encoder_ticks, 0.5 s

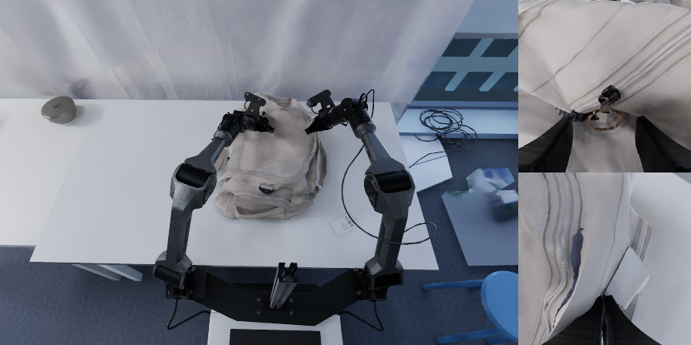R joints 11 121 -109 18 56 -32, 515 -146 161, 43 32 -85, 59 -81 0, 0. L joints -22 126 -106 -17 27 21, 559 54 132, 64 -35 -68, -50 -87 -3, 46. Camera -148 43 945, 51 1 -86, 1 -100 -1
2176,3426,803,2249,2684,1686,0,1796,3479,845,1852,2355,2288,46

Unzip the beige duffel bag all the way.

2176,3437,808,2245,2690,1689,0,1773,3508,826,1972,2326,2169,41
